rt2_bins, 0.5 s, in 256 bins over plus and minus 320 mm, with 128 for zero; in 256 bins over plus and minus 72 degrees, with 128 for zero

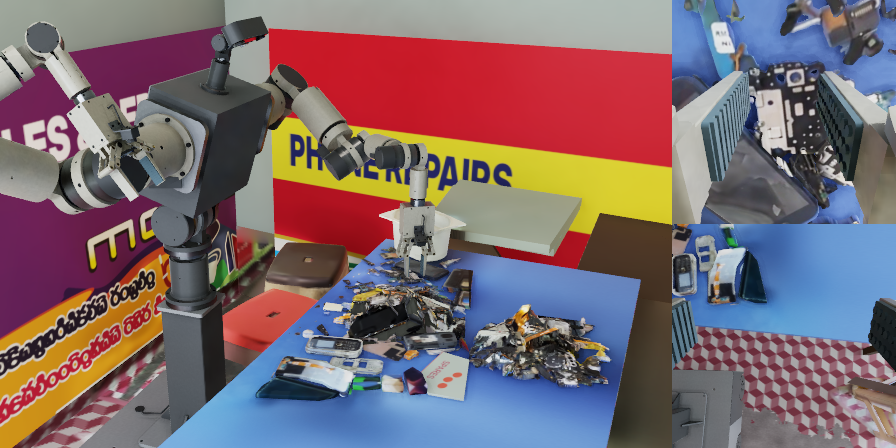R 176 -513 424, 57 4 -82, 3 -100 -3, 76. L 489 186 33, 0 0 -100, -86 -52 0, 34. Camera 932 -1612 833, -32 88 -34, 94 35 0

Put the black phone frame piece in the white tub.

0 128 128 128 128 128 128 0 128 128 126 128 128 128 63
